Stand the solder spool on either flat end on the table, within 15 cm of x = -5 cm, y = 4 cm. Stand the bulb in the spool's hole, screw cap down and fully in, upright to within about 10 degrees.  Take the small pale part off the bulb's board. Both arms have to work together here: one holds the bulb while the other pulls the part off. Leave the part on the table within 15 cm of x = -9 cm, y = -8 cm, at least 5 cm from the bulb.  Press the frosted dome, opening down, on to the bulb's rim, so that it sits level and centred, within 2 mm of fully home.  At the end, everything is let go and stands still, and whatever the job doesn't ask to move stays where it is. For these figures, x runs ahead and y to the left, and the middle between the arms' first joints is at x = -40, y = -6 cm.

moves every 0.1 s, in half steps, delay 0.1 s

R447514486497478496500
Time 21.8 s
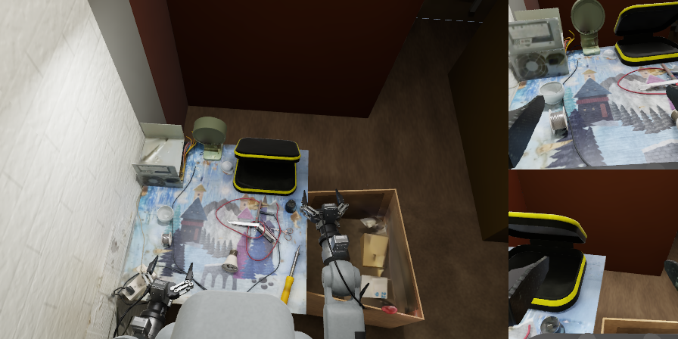C562 R561778384494521597600496507101e568779221 L452788327520528594598499480101e418731177

R394526473495456493500
R376534463492448491500e586476506
R376536463492446491500e583478523
R377534465492446489500
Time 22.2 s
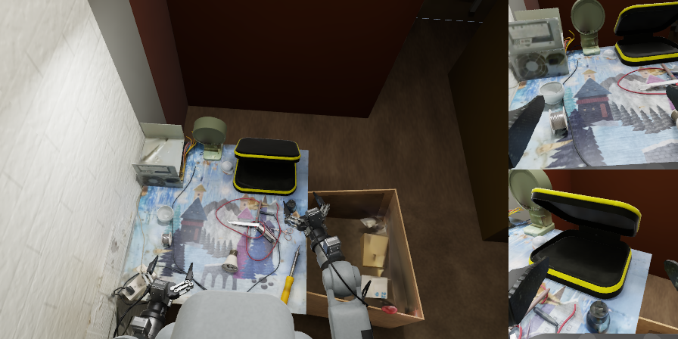C562 R544782379470525592594493532101e578776221 L452788327520528594598499480101e418731177

R377532467492448491500
R377532467494448491500
R379534469494448489500
R379534469494448489500
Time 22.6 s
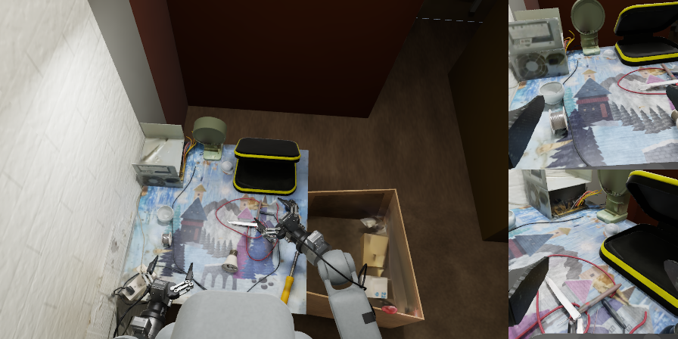C562 R514790371436533569570490570101e590774234 L452788327520528594598499480101e418731177

R379532469494448491500
R384534470494452491489
R389534476496456490489
R391532475497462494481
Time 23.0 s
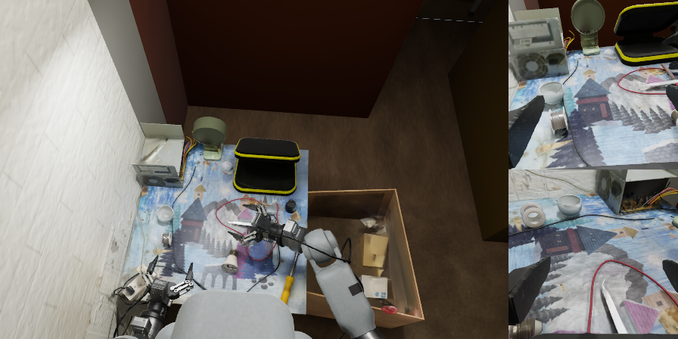C562 R490796364418541540539489591096e591774253 L452788327520528594598499480101e418731177

R397536476499466494487
R398538474501468492481
R400538474501468492487
R404534473499470494484
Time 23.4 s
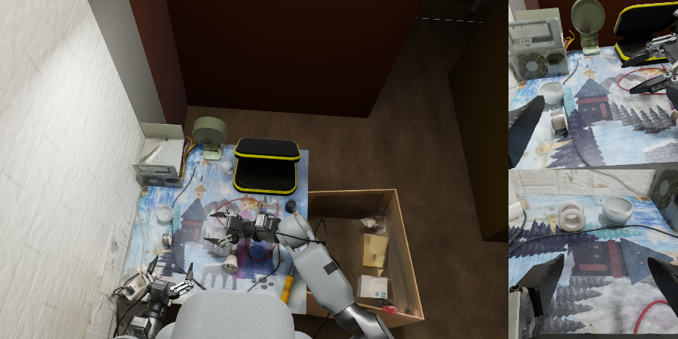C562 R471803359413545521518488598078e584775268 L452788327520528594598499480101e418731177

R409536478499472494490
R435528484499480496494
R458520491499486496500
R483512497499494496500e498488527
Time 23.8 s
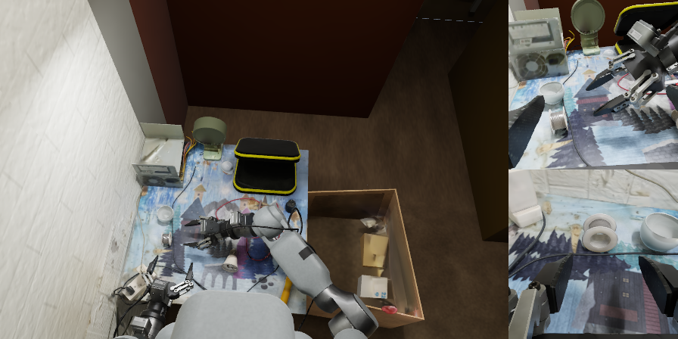C562 R452809353412548503496488599063e573774281 L452788327520528594598499480101e418731177

R492502501e507490515
hold
hold
hold
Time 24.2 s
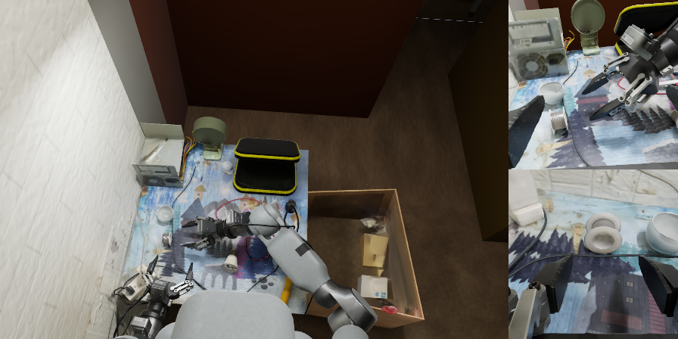C562 R450810353413549501495488599063e572773284 L452788327520528594598499480101e418731177

hold
R482510501
R464520500500502500500
R453524496
R455524495498502500500
R465522498e488494516
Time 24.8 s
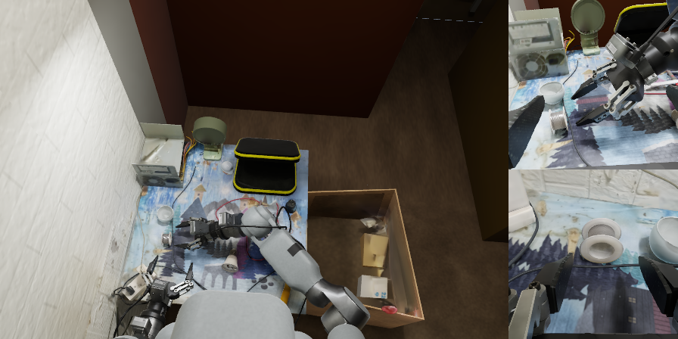C562 R443813353413549503496488599063e568773285 L452788327520528594598499480101e418731177

R473518496e497490521
R488514498
R492508501
R494502499500500500467
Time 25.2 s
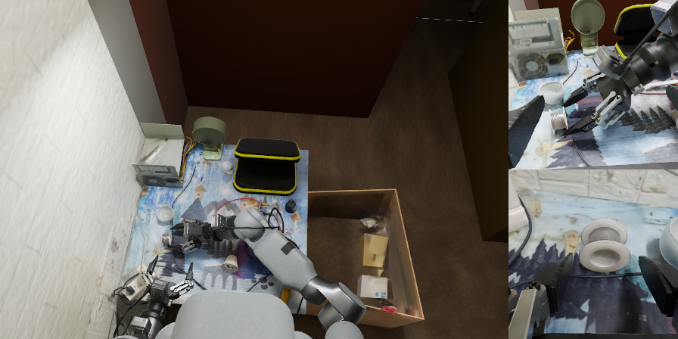C562 R439816353413549503497489599063e566772287 L452788327520528594598499480101e418731177

R496500501500500500467e505496507
R498500500500500502477e505496507
R500502500500500500484
R502502500500500500484
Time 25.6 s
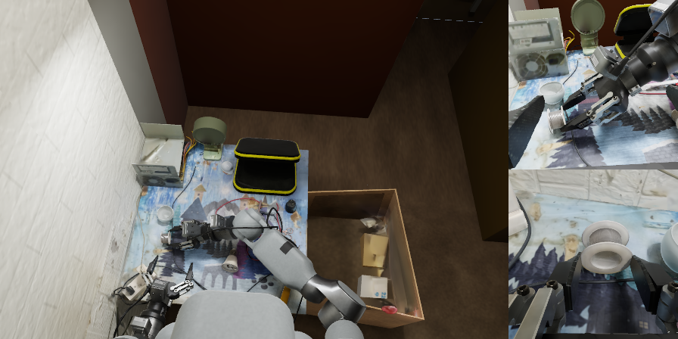C562 R438816353413549503497488599047e566772288 L452788327520528594598499480101e418731177

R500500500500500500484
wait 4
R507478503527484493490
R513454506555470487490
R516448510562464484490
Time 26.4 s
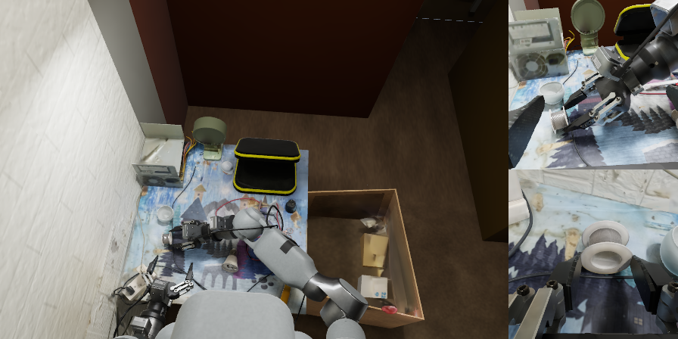C562 R439815353415552503489476596047e568770291 L452788327520528594598499480101e418731177

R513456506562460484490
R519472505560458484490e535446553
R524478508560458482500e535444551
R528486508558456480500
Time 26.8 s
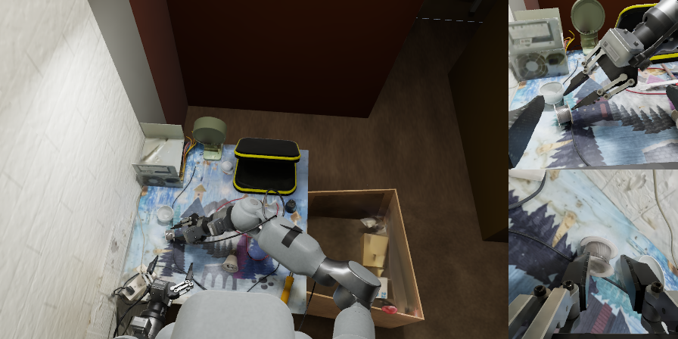C562 R443808355420560505459440569031e575761300 L452788327520528594598499480101e418731177

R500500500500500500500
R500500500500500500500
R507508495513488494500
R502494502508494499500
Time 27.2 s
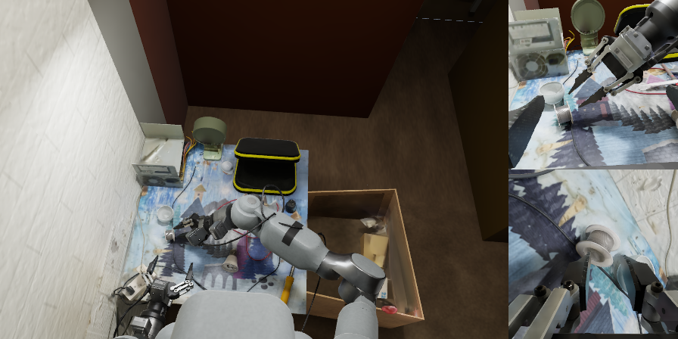C562 R445807355423563505449434555031e578757304 L452788327520528594598499480101e418731177

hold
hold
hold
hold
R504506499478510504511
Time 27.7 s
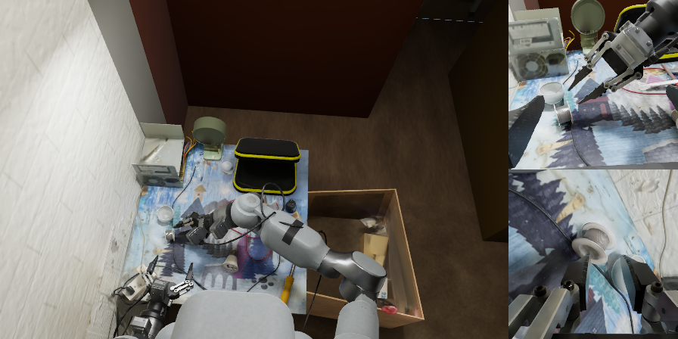C562 R445806355423563505448432552031e578756304 L452788327520528594598499480101e418731177

R508508499459520509511
R513514508453526512517
R511514508451526512511
R511514506451524512515
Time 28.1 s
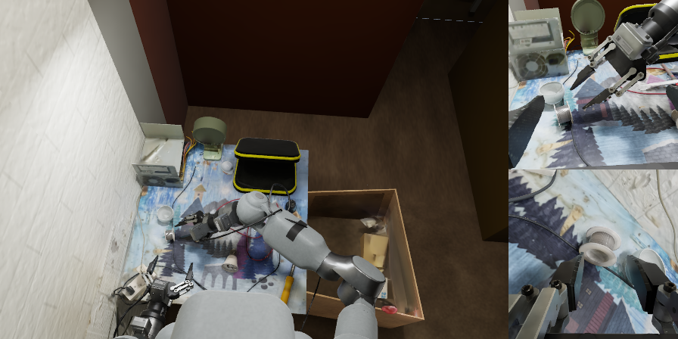C562 R447807355419559499459445572043e577759302 L452788327520528594598499480101e418731177

R511512506453524512510
R505518507457522509510
R497518505463520508506
R478522502475514506500
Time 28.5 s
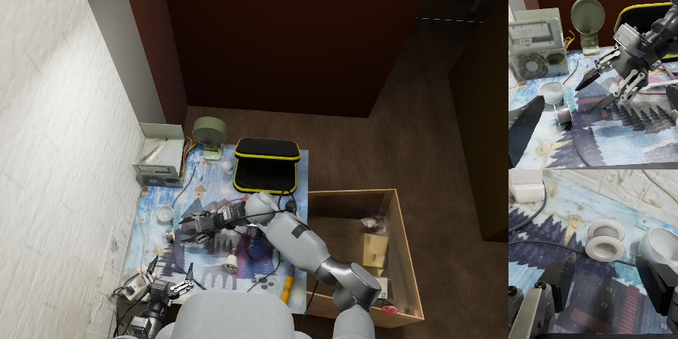C562 R448810356414551494478473594059e574763298 L452788327520528594598499480101e418731177

R465526500487508504500e473502508
R463522498494504501500e476496514
R471524497
R478512502
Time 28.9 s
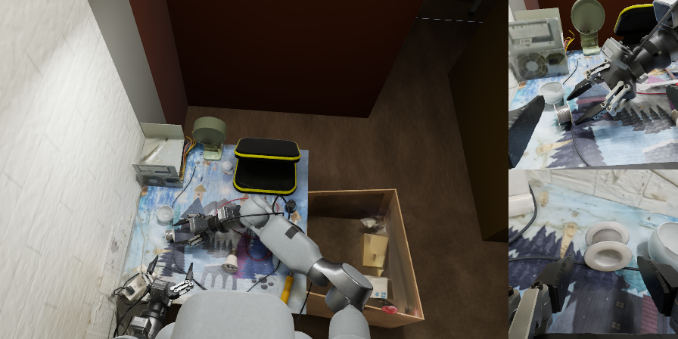C562 R442815356412548494484482597061e570764298 L452788327520528594598499480101e418731177

R488506502
R496502503500500500469
R498500502500500500469
R498500502500500500478
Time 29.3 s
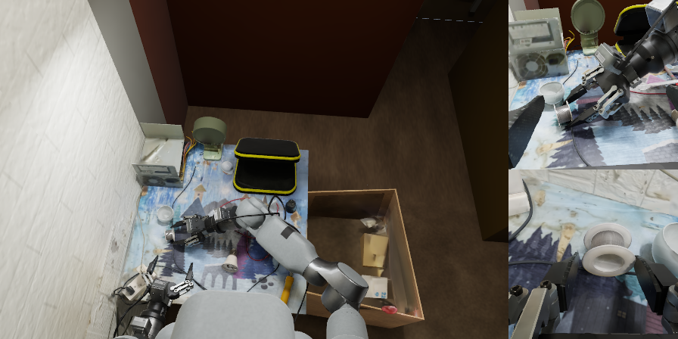C562 R440816356413548494484482597050e568764299 L452788327520528594598499480101e418731177

R498498502500500500484
R498498502500500500484
R498498500500500500484
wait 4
R507478503528486495490
R513456506555472491490
R516448510563466492490
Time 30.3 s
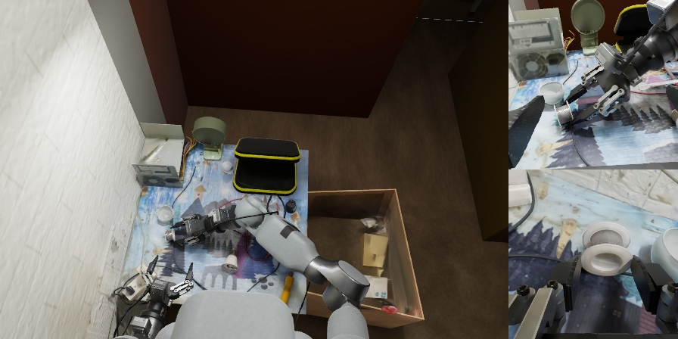C562 R441814356415552495476470592047e569763300 L452788327520528594598499480101e418731177

R515458506563464492490
R519474503561464488490
R521478503559464488490
R524480500559462486490
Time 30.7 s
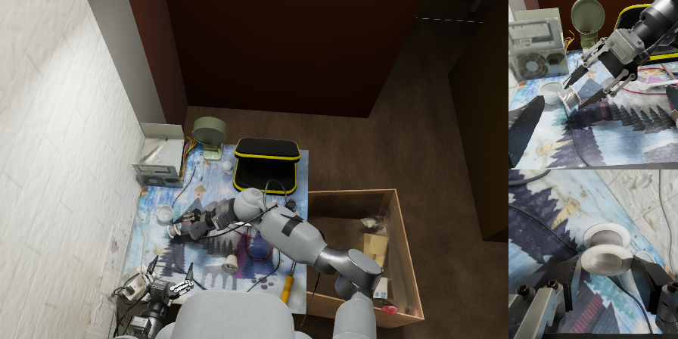C562 R445808357420560499452436560047e576755306 L452788327520528594598499480101e418731177

R528486497556460485490
R528486495554456485490
R532490495554456485490
R533494491552456483490
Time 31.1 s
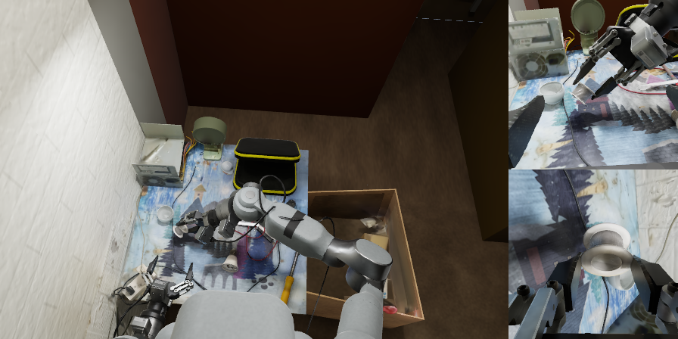C562 R451806357427568503433427513047e581747311 L452788327520528594598499480101e418731177

R532496483550454484490
R529496477550452482490e526444524
R530500471547452480490e525434526
R529502465545448480490
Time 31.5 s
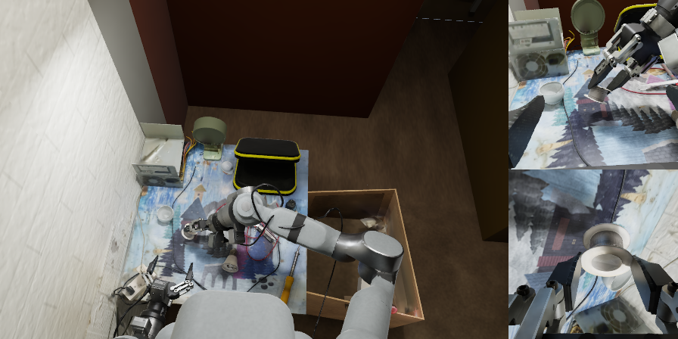C562 R458807355435575507428441463047e586737315 L452788327520528594598499480101e418731177

R530504461543448479490
R532508458543448479490e510430527
R527510455541446479490e505418532
R533520454539444477490
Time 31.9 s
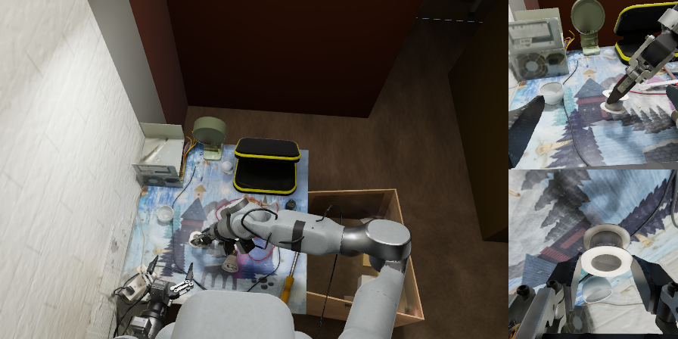C562 R465808348443582510444471422047e589725319 L452788327520528594598499480101e418731177

R532526450535444478490
R523532454527456481490e478436526
R516532463520466485490e468436530
R513530480511480490490
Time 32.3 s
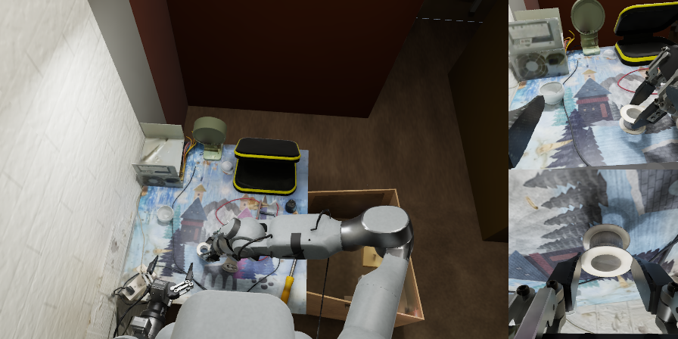C562 R470814341452587512473498404047e587714324 L452788327520528594598499480101e418731177

R509526492504494497490
R504518497e482478511
R502512498e478470514
R505504505
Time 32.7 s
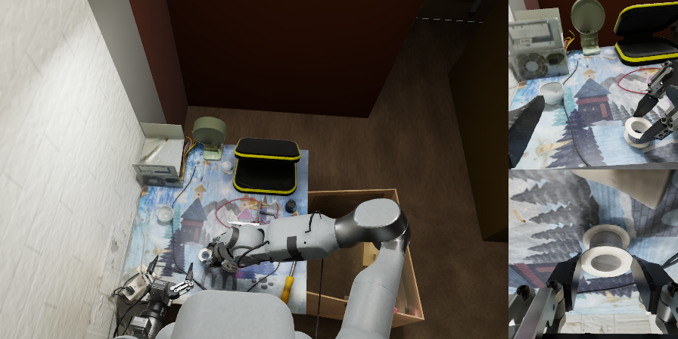C562 R471818338452587511479501402047e583709326 L452788327520528594598499480101e418731177

R505502505
hold
hold
hold
R500500502500500500514
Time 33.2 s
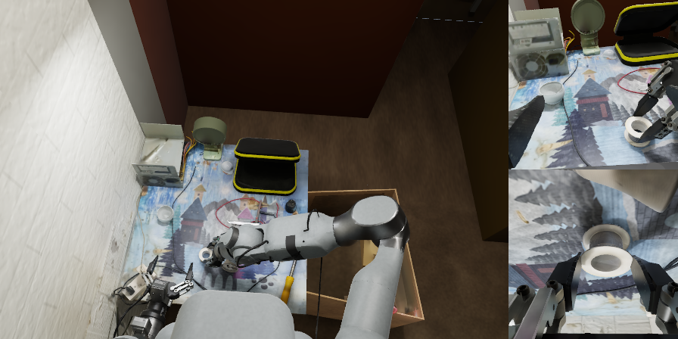C562 R471818339453587512479502402047e582707327 L452788327520528594598499480101e418731177

R500500502500502500513
R502482500498510500513
R504464497494518503506e506472501
R508448489489532506506e521474494
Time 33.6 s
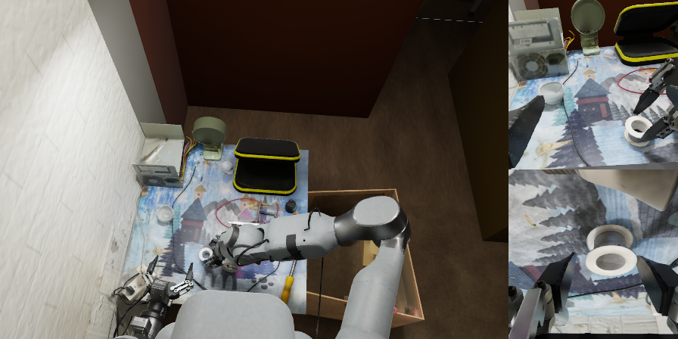C562 R472816339454588513473501404059e583707327 L452788327520528594598499480101e418731177

R520440489489544506505
R524450476485554509506
R525462466482560511505
R528472461480560511506
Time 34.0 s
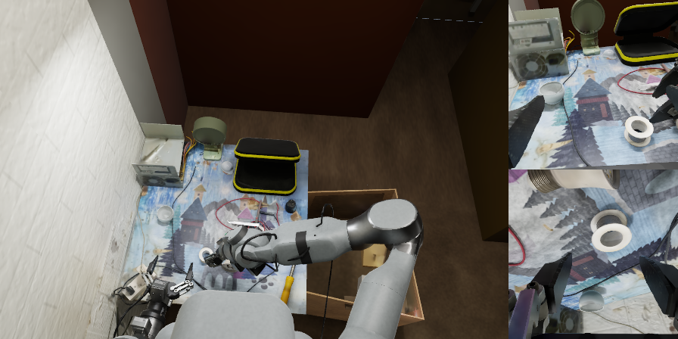C562 R477806337456587522440490421065e590706324 L452788327520528594598499480101e418731177

R528474463481560509500
R531482465481562509500
R530490463482562511500
R534500462481562509500
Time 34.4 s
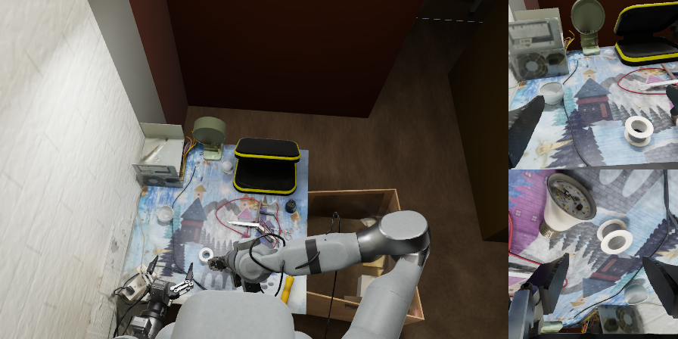C562 R484802332463588531411477460070e595713319 L452788327520528594598499480101e418731177

R532506462479560509500
R531508465482558511500
R533508468483558509500
R522506472485540507500
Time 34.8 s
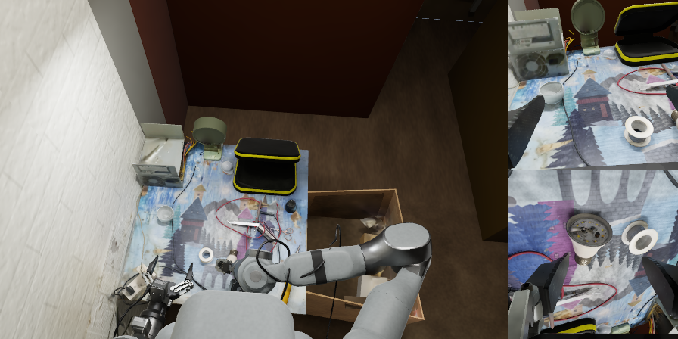C562 R491803326473590534405468507070e598721315 L452788327520528594598499480101e418731177

R511504482491524506500
R507502491496514503500
R501500492
R497498496
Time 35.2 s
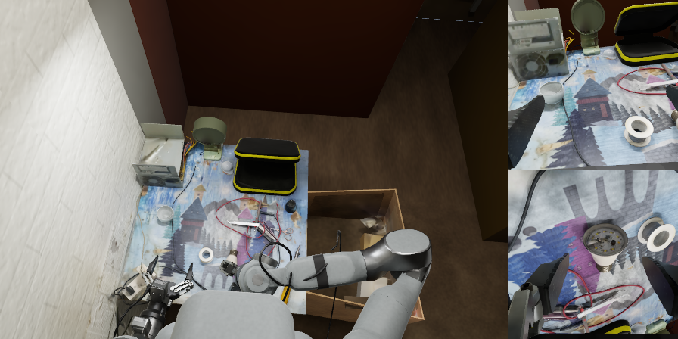C562 R493804323476591534409467525070e599725313 L452788327520528594598499480101e418731177

R497498496
R497498496
R497498496
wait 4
R493520507
R488540514500498500500
R489552518
R491554518500498498500
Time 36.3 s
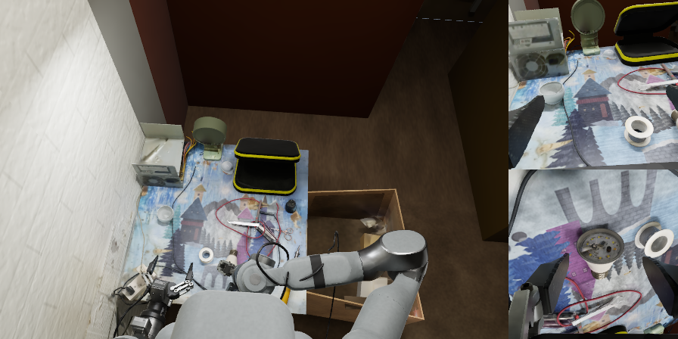C562 R491808325475591533409466524070e598728313 L452788327520528594598499480101e418731177

R492544513
R498534512e496528488
R499522508e500526486
R501514506
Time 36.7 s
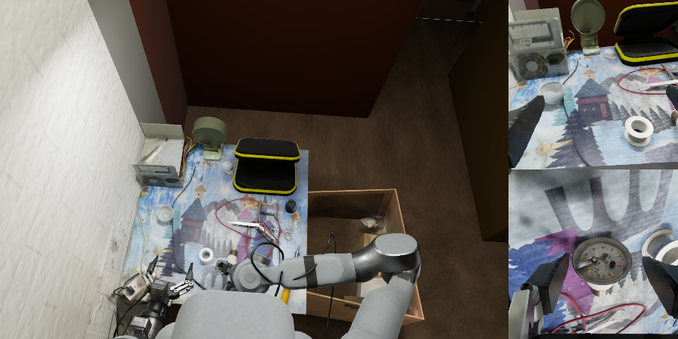C562 R489815327475591533408466522070e596732312 L452788327520528594598499480101e418731177

R503506506500500500468
R503502506500500500468
R503502504500502500477
R503502504500502500483
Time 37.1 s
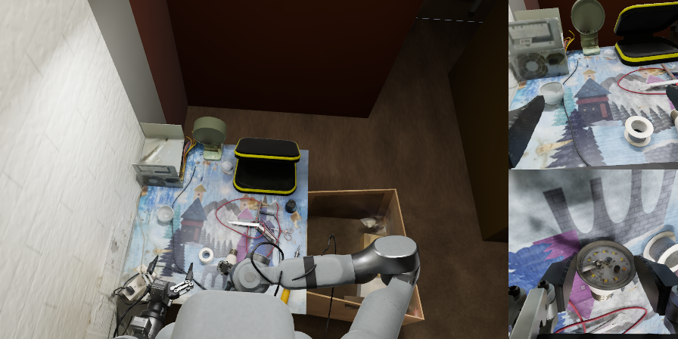C562 R488816327474591533409466522055e596733311 L452788327520528594598499480101e418731177

R503502504500500500483
R503502504500500500483
hold
hold
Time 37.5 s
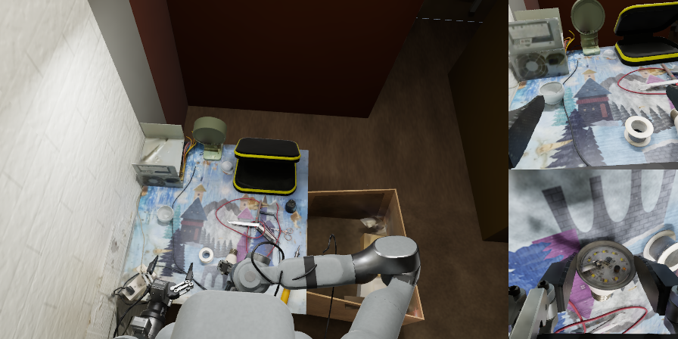C562 R489816327474591533409466522055e596733311 L452788327520528594598499480101e418731177

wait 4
R494462501486510510490
R490426502469518521490
R475414520463526532490
R466424526458530539490
R468442530452534540490
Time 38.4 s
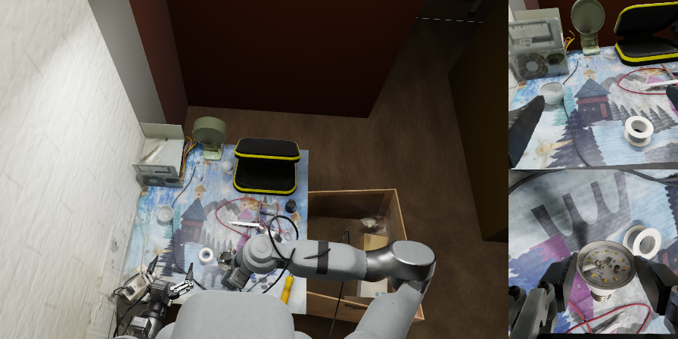C562 R486804327462591513420460544055e602733307 L452788327520528594598499480101e418731177

R469452531450536539490
R465464532448534539490
R463476532448534539490
R465488534448536539490e486562462
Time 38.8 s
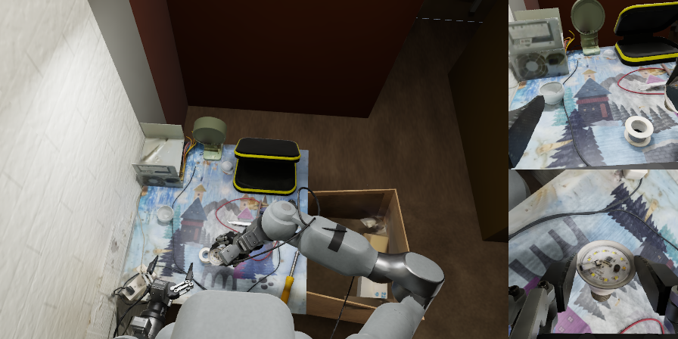C562 R478794332437577492446464576055e605739299 L452788327520528594598499480101e418731177

R462492530450534539490e479566459
R465504524455530534490
R469510521460526529490
R478514514475516518490
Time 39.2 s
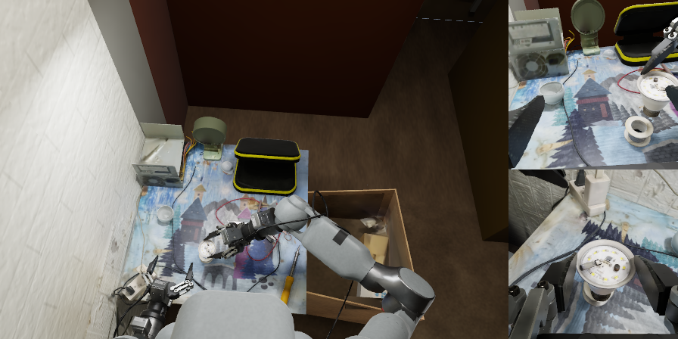C562 R472792338417554485473485595055e602750292 L452788327520528594598499480101e418731177

R487514508486508510490
R493502505493504505490
R496500503
R496494499
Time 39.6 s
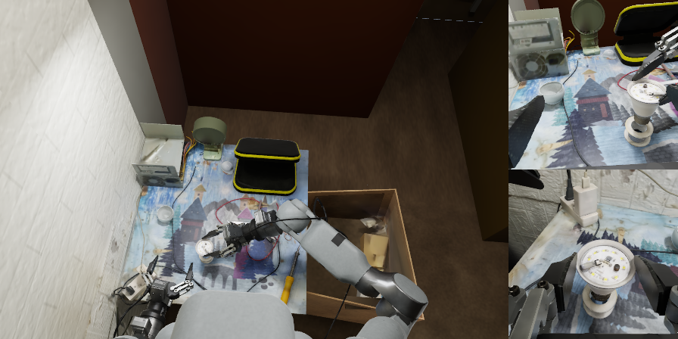C562 R470795340413546485480493598055e600754290 L452788327520528594598499480101e418731177

R496494499
R496496499
R496496499
R496496499
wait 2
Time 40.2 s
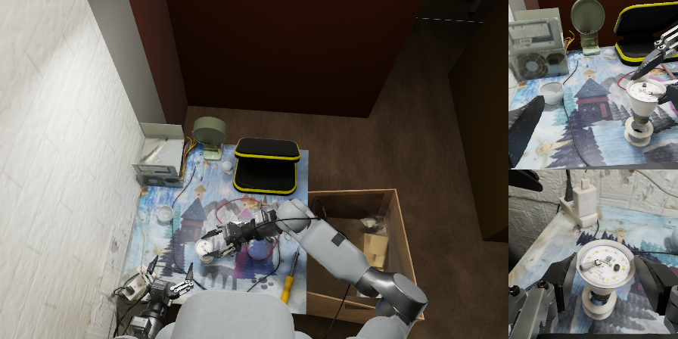C562 R469795340413546485480493598055e600755290 L452788327520528594598499480101e418731177

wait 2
R500504500502500502490
R500508498503500504490
R502516498
R502522500
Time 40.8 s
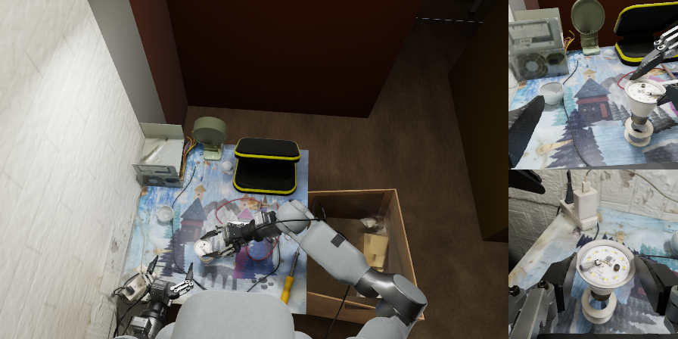C562 R469795339412545485480492598055e600755289 L452788327520528594598499480101e418731177

R502522502
R502522500
R502524500
R502524500
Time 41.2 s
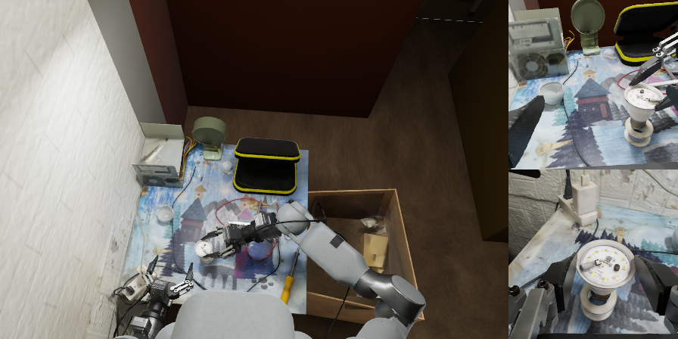C562 R469798340412544486480491598055e599756289 L452788327520528594598499480101e418731177

R502524498
R502524500
R502520498
R502516500
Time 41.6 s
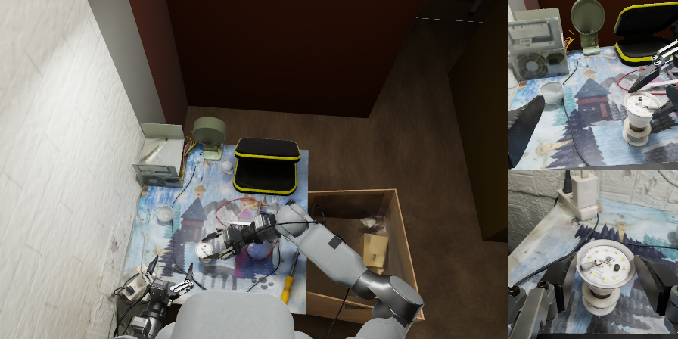C562 R469801340412544486480491598055e598757289 L452788327520528594598499480101e418731177

R502512500
R502508500
R502506498
R502506498
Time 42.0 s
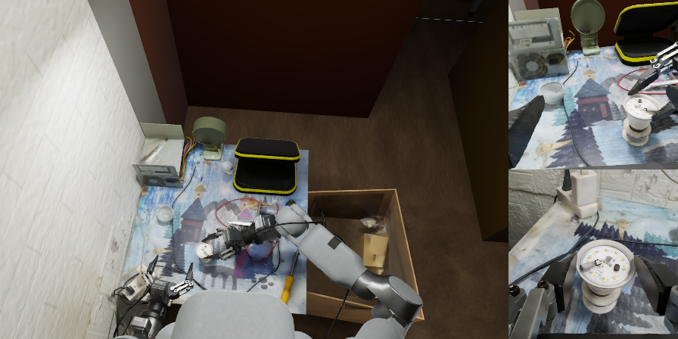C562 R469802340412545486480491598055e598757289 L452788327520528594598499480101e418731177

R502506498
R502504500
hold
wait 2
R500500500500500500514
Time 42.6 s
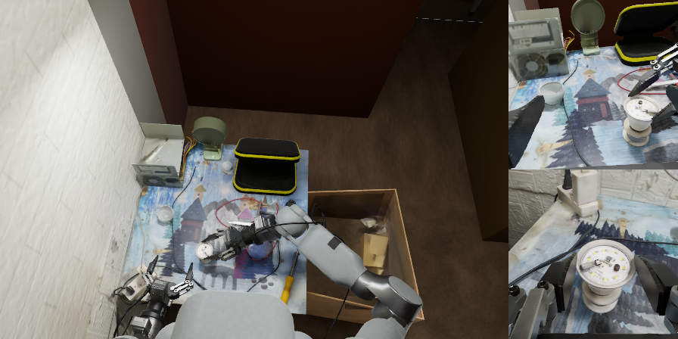C562 R469803339412545486480492598055e598757288 L452788327520528594598499480101e418731177

R500500500500500500508
R500500500500500500506
hold
hold
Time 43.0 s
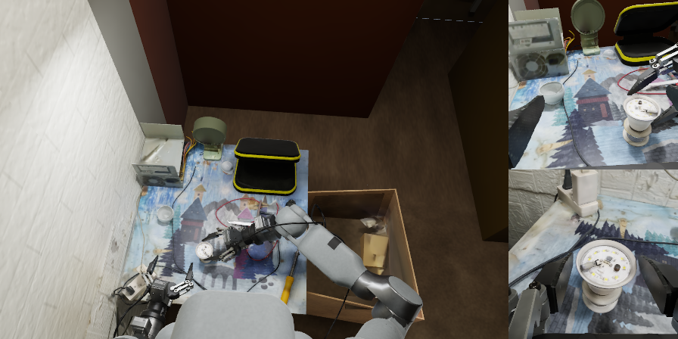C562 R469803339412545486480492598063e598757288 L452788327520528594598499480101e418731177

hold
R504494499498504498507
R506486501497510494507
R510468500493522485496
R512454500492530479494
R511452494492534477486
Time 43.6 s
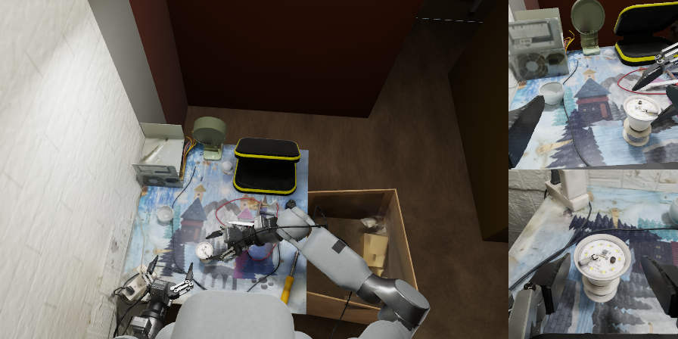C562 R472801341415553495493498600065e602755286 L452788327520528594598499480101e418731177

R509460492492538475489
R508468489490536473483
R508470489490536475487
R519482493493534469482
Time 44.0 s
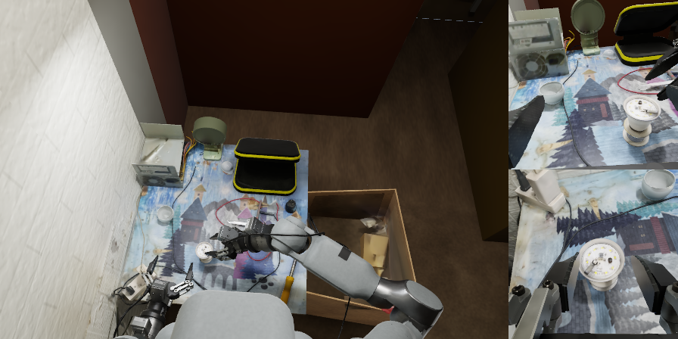C562 R473795341427567513523506597048e607748288 L452788327520528594598499480101e418731177

R525488492492536465487e494330623
R529488491490538461482e465362607
R527486492490540461488e444408588
R523482494492538465485e435442572
